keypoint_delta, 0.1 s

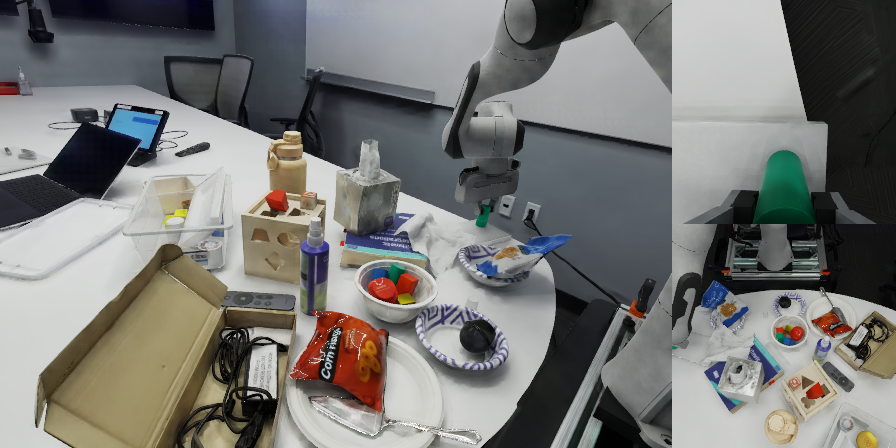R 441 397 944, 9 99 -11, 89 -3 45, 29. Camera 459, 3 44 90, 100 -6 0

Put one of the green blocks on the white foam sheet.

R500498498486500494512499506
